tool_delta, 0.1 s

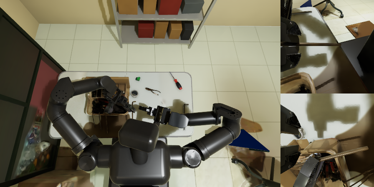R 27 1040 230, -54 77 35, -80 -59 7, 23. L -50 1047 211, 55 75 -36, -72 64 25, 8. Camera 1223, 1 95 32, 100 -1 0

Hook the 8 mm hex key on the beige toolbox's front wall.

R477488516507497514506 L508510500495498497492
